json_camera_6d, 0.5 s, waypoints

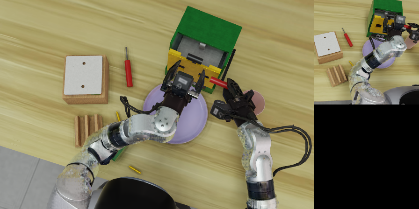R 182 -49 833, -23 -75 62, -16 65 74, 23. L 81 -87 790, 40 -80 44, -91 -40 11, 57. Camera 978, 0 -26 -97
{"right": {"position": [0.182, -0.049, 0.833], "rotation": [0.960, -0.072, 0.270, -0.159, 0.654, 0.740], "gripper": 0.023}, "left": {"position": [0.081, -0.087, 0.790], "rotation": [-0.087, 0.442, 0.893, -0.911, -0.398, 0.108], "gripper": 0.057}}

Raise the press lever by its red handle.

{"right": {"position": [0.199, -0.098, 0.785], "rotation": [0.906, 0.096, 0.412, -0.300, 0.832, 0.467], "gripper": 0.022}, "left": {"position": [0.081, -0.087, 0.790], "rotation": [-0.083, 0.439, 0.895, -0.915, -0.390, 0.107], "gripper": 0.058}}
